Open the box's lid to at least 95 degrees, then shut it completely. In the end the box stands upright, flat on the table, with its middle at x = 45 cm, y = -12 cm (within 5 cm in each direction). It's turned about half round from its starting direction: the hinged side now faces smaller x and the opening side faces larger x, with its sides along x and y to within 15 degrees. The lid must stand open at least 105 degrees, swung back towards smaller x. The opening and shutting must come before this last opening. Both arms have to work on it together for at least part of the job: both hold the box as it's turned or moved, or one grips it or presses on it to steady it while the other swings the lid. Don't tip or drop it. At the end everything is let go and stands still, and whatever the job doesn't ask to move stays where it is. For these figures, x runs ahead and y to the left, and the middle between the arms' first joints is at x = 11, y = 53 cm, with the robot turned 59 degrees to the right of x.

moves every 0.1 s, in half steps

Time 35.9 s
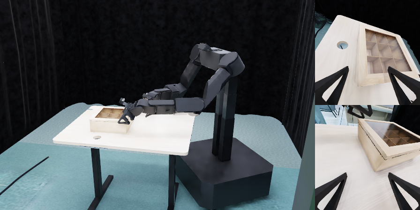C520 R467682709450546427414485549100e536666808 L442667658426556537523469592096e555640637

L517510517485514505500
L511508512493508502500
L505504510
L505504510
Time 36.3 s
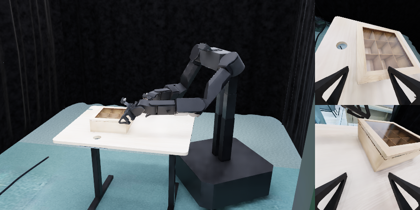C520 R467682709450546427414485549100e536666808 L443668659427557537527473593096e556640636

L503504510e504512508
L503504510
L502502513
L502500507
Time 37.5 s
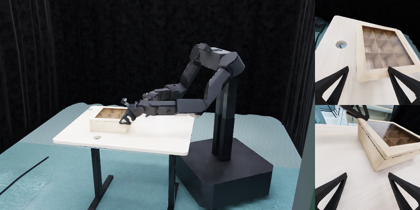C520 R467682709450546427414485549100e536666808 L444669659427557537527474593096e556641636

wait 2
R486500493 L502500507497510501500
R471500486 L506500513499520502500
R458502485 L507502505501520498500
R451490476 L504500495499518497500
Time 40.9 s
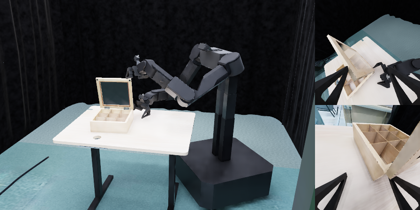C520 R461682705449547428415485550100e532665802 L457617709441561553575518563099e541626645

R521496507 L520526577487512500500
R520498509 L518528570487512500500
R519500513 L517536572487512500500e484490522
R517500517 L514542569485510499500e484488520
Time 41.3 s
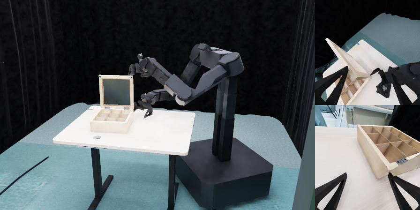C520 R465682705450545426414485549100e533666803 L460617722442561554579524557099e538625650

R512502519 L513542553485508499500
R506502519 L509542539491508497500
R502502518 L507540528492506497500
R507500522 L504520514
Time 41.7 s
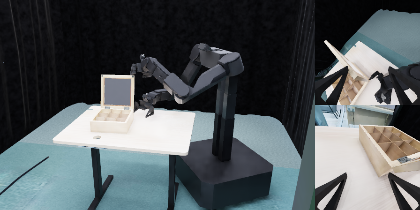C520 R467681705451545426414485548100e536667805 L462620733444564553581530550099e535624654

R513502524 L503504503
R532498537 L523486489e504482476
R548492544 L544470477e510478459
R538490537 L540472478494500504500
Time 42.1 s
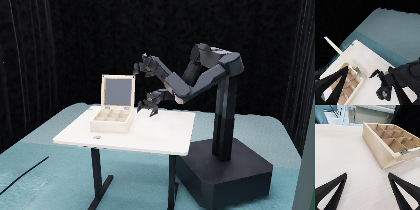C520 R475682709451547426413485548100e540668810 L468619733447566553582527550098e536623652

R529484531 L540476465496500505500
R527478531 L553488459
R527478533 L549490456e530492439
R530488530 L550504454e537492432
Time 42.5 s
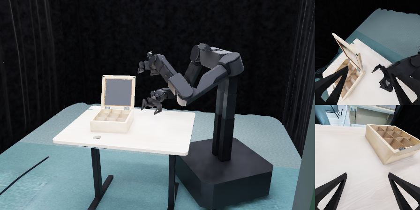C520 R481679712451546426413485548100e545669814 L476615728446565553582527550098e539623645

R527484526 L556510450
R521482524 L552504461
R520482522 L553512459
R518484521 L549518456e545490438
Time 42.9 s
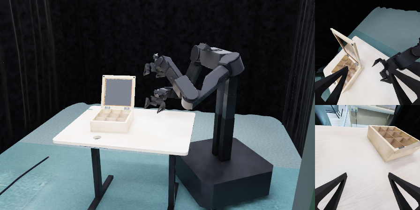C520 R487677715451546426414485548100e549669817 L485617721446566552582529549098e545624636

R519484519 L544512452e547478432
R509492518 L525510464
R505492517 L524500481
R503492516 L523502483
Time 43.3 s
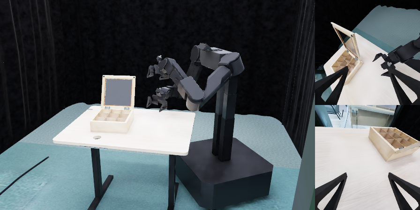C520 R490675715451546426413486548100e551669818 L491619714445566551582529550098e552623627

R505492515 L522504480e525476464
R504496514 L518510474e528472461
R501496515 L516512474
R499498515 L512498485
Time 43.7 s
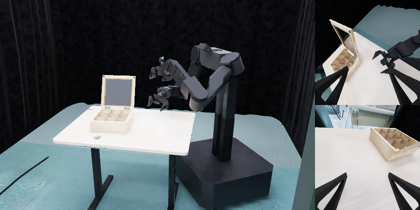C520 R492674715451546425413486548100e552670818 L495621711446566552582528550098e556620623

R499498515 L512498485
R499498515 L510502482
R502498513 L510502482e519478475
R498498512 L507502486e516476478
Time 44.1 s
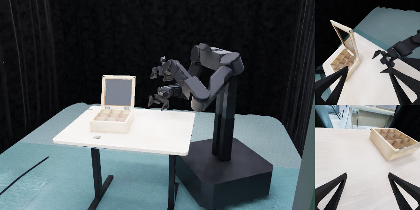C520 R493673716451545425413486548100e552670818 L497621709446566552582528550098e558620620

R496498511 L503504486
R495500513 L500496494
R495500513 L501498496
R495500513 L501498496
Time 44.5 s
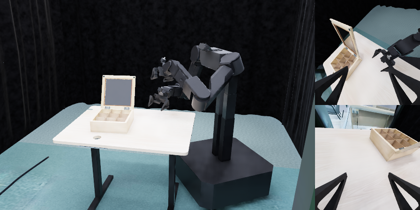C520 R493673716451546426413486548100e552670819 L498621709446566552582528550098e559618619

R495500513 L499498496
R494500511 L500498494
R495500507 L499498496
hold
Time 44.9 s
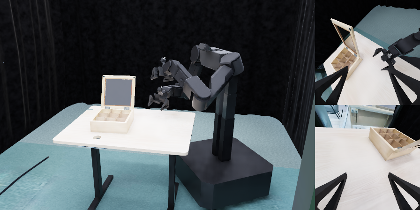C520 R493673717450546426414485549100e553669819 L498621708445566552582529550098e559618619

hold
hold
hold
hold
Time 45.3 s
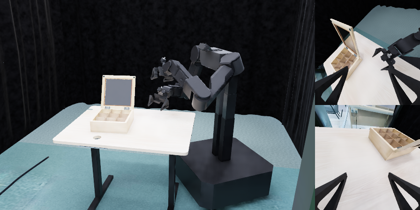C520 R493673717450546426414485549100e553669819 L498621708445566552582529550098e559618619

hold
hold
hold
hold
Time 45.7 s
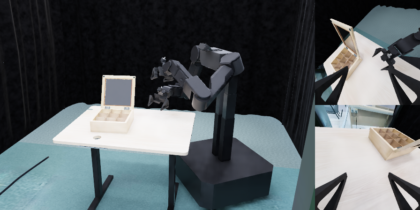C520 R493673717450546426414485549100e553669819 L498621708445566552582529550098e559618619

hold
hold
hold
hold
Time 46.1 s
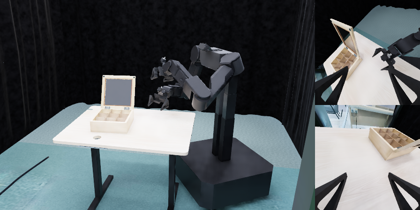C520 R493673717450546426414485549100e553669820 L498621708445566552582529550098e559618619

done
